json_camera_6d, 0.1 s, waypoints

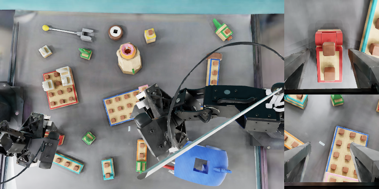R -3 77 523, -63 31 71, -50 -86 -6, 50. L -299 144 682, 24 17 96, -23 97 -12, 51. Camera 721, 0 -12 -99
{"right": {"position": [-0.003, 0.077, 0.523], "rotation": [-0.594, 0.398, -0.699, -0.503, -0.862, -0.063], "gripper": 0.050}, "left": {"position": [-0.299, 0.144, 0.682], "rotation": [0.944, 0.188, -0.271, -0.226, 0.967, -0.117], "gripper": 0.051}}

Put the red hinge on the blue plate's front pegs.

{"right": {"position": [-0.002, 0.077, 0.523], "rotation": [-0.594, 0.401, -0.697, -0.506, -0.860, -0.063], "gripper": 0.049}, "left": {"position": [-0.300, 0.144, 0.689], "rotation": [0.945, 0.173, -0.279, -0.214, 0.969, -0.123], "gripper": 0.050}}
